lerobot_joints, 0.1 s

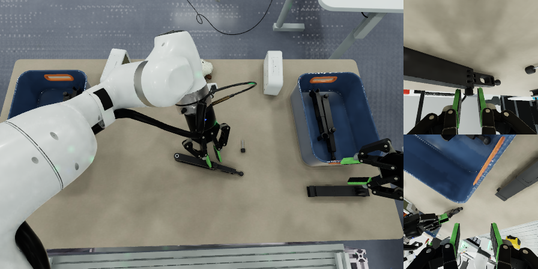R joints -11 -20 -5 -149 43 116 21, 402 -380 146, 12 61 -78, -83 -37 -41, 50. L joints -21 44 -15 -74 -26 92 -50, 458 -55 54, -62 -27 -74, 42 -91 -1, 28. Camera 300 3 717, 33 -4 -94, -2 -100 3
{"right_j1.pos": -11.0, "right_j2.pos": -20.4, "right_j3.pos": -5.3, "right_j4.pos": -148.9, "right_j5.pos": 42.9, "right_j6.pos": 115.7, "right_j7.pos": 21.4, "right_grip.pos": 56, "left_j1.pos": -21.3, "left_j2.pos": 43.9, "left_j3.pos": -14.7, "left_j4.pos": -73.9, "left_j5.pos": -26.3, "left_j6.pos": 92.2, "left_j7.pos": -49.8, "left_grip.pos": 31}

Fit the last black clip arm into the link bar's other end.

{"right_j1.pos": -15.2, "right_j2.pos": -22.0, "right_j3.pos": -5.2, "right_j4.pos": -156.3, "right_j5.pos": 41.8, "right_j6.pos": 123.0, "right_j7.pos": 32.1, "right_grip.pos": 55, "left_j1.pos": -21.0, "left_j2.pos": 44.0, "left_j3.pos": -14.7, "left_j4.pos": -72.2, "left_j5.pos": -26.1, "left_j6.pos": 90.5, "left_j7.pos": -50.4, "left_grip.pos": 32}
